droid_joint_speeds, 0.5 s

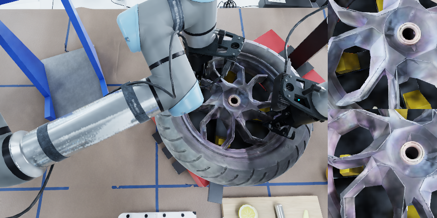R joints 44 -88 128 -80 121 -8, 375 -325 224, 7 20 -98, 95 -33 0, 29. L joints -37 -164 -64 -91 -125 50, 511 -143 223, -10 -18 -98, -89 45 1, 30. Camera 211 -19 794, 33 -2 -94, -3 -100 1

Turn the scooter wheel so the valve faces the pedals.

[-0.03, -0.01, 0.00, 0.04, -0.07, 0.31, 0.67, 0.01, -0.03, 0.05, 0.03, -0.02, 0.29, 0.67]
